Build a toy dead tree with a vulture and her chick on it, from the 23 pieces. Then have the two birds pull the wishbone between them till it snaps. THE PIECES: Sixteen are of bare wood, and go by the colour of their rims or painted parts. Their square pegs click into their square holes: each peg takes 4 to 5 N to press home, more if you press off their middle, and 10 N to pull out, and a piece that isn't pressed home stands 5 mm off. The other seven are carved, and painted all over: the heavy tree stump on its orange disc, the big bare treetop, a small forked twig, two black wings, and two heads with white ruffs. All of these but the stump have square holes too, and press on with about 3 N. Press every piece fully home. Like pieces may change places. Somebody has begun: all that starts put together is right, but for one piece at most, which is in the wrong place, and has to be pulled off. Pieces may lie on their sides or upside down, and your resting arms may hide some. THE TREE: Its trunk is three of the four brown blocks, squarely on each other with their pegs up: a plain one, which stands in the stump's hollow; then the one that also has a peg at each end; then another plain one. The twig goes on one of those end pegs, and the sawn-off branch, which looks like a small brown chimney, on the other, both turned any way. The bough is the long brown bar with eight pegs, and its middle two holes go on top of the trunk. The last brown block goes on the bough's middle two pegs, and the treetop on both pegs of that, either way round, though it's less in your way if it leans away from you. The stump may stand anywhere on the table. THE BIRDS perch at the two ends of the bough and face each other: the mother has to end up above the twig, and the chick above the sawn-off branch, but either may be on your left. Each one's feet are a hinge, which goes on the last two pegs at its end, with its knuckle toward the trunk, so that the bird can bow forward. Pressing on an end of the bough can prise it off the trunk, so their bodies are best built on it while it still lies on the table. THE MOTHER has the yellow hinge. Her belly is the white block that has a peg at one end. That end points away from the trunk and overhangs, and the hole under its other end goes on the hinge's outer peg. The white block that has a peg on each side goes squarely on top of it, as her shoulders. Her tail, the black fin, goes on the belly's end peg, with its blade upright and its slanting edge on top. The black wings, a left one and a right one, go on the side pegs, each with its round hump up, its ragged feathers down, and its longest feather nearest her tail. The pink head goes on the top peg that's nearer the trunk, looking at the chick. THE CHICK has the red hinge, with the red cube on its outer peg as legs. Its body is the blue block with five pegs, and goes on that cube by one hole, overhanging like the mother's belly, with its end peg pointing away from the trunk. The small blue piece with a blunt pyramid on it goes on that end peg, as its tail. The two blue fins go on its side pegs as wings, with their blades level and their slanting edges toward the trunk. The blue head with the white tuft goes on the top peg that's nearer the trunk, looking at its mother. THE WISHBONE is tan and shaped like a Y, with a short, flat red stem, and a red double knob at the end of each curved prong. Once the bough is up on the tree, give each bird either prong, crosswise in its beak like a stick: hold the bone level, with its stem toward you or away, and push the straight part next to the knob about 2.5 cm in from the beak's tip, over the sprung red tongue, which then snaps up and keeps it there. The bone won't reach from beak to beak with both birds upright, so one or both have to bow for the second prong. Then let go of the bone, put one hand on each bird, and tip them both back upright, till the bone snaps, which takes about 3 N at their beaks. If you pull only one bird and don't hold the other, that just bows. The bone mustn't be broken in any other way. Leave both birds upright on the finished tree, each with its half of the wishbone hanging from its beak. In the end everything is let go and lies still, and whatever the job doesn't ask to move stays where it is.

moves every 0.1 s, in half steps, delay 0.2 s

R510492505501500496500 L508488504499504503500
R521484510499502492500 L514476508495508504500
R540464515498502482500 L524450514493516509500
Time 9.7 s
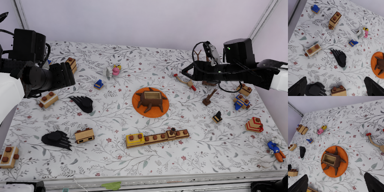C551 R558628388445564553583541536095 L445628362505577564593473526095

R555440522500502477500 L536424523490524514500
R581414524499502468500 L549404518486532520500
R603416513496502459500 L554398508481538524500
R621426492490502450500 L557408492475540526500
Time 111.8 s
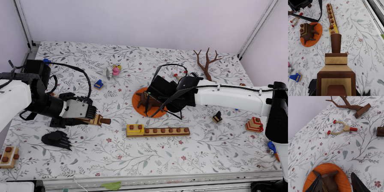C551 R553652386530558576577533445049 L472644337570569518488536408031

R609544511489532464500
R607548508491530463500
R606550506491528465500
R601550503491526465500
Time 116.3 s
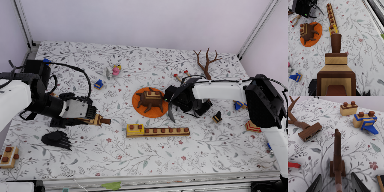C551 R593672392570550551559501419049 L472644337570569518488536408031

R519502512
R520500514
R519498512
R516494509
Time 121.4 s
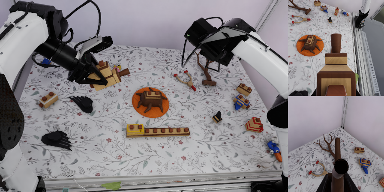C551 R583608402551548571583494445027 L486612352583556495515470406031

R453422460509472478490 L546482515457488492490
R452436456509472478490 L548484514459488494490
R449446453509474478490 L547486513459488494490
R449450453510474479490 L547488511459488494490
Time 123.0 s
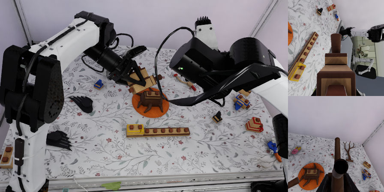C551 R546588363510535593596471501027 L514617356585542469527414457031

R436536453511482466490 L551520505465494502490
R433548456512482464490 L552520502465494502490
R439538463512486470490 L548518502468494501490
R441550466513486465490 L551522499467496503490
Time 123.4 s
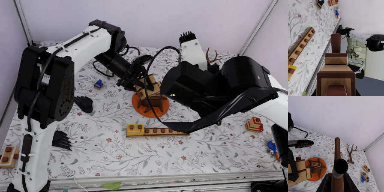C551 R537591352502533594590459513027 L521622355584539462531408474031

R440562469513486461490 L550524497463496505490
R449560476512488462490 L545526496465496504490
R447568479512490462490 L548530491462496507490
R446576479513490461490 L549526488462496507490
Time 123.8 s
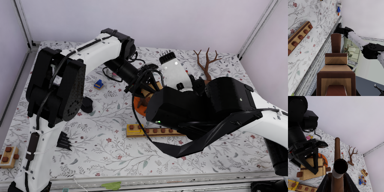C551 R530597345497532595582446520027 L528627353583535457535407491031

R455566487514492467490 L539520490468496505490
R459566481512490464490 L537526484464498507490
R458564479513490465490 L533528479461498510490
R463552486514492474490 L524522483467498508490
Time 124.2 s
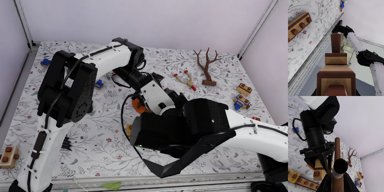C551 R524607341497531595569432525027 L534632350581532451540408506031

R458566484514490467490 L508510480472498506490
R462566484514490467490 L491496482480496503490
R462564484514490469490 L482488485485496501490
R469558490514494474490 L483482489489496500490
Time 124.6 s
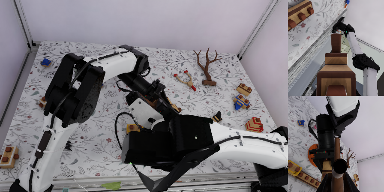C551 R520614337495530595558423527027 L537636347580529447544412519031

R470552500513494478490 L479462489
R476540509513494484490 L474454488
R481522513514496491490 L474452488502498495490
R487492517511498502490 L479454495504498494490
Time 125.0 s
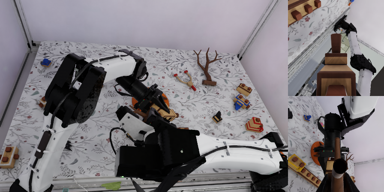C551 R517623334495529595546416528027 L536638344579527445547416526031

R493458522511500517490 L487462498504498494490
R501450525511502517490 L492472501504498494490
R506458528510502516490 L492474503504498494490
R506468528509504514490 L492474503504498494490
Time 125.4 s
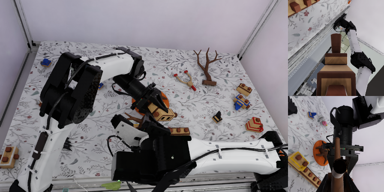C551 R516628334493529596540413529027 L534636343579527445547416526031

R507484525510504509490 L492472503504498494490
R504488524510504509490 L494474502504498494490
R506490521509504507490 L496480501502498495490
R506484521510504509490 L498490501
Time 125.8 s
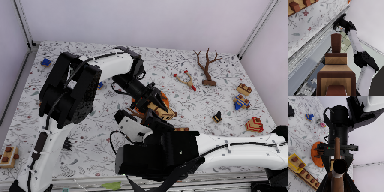C551 R517625336492528596543414529027 L533634343580527446546415525031

R506476521510504509490
R505476519510504509490 L500506500
R505474519510506509490 L500506500
R504478518509506507490 L500506500
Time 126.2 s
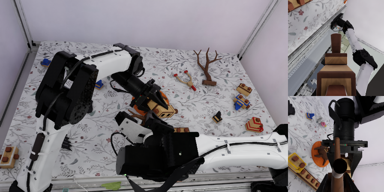C551 R517627336492528596542414529027 L533631343581526447544414524031

R505480519509506507490 L500506500
R504480518508504505490 L500506500
R502484512507504506490 L501504502
R501490504 L501504502
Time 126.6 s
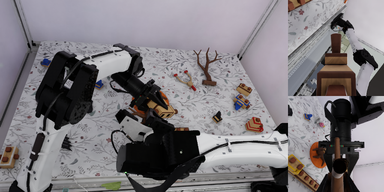C551 R517626338492526596544414527027 L533632343580526447544414525031

R499496498 L501504502
R499500496
R499500496
R499502496
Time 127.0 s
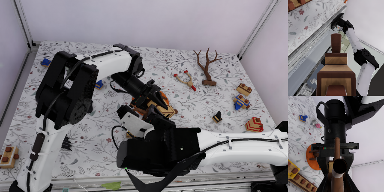C551 R518624339494523597546414524027 L533632343580526447544414525031

R499502496
R499502496
R499502496
R499502496
R499502496
R499500496
R499504498
R502506499
R503508503
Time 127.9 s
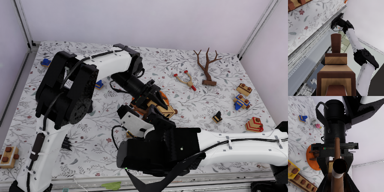C551 R518624339493523597546415524027 L533632343580526447544414525031

R506510504
R506510504
R507508506
R504506505
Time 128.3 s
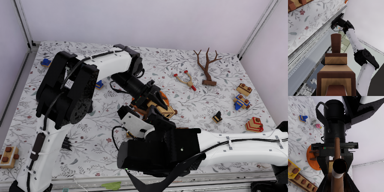C551 R518624339493523597547415524027 L533632343580526447545414525031

R504508505
R504506505
R505508507500498494490
R505508507500498494490
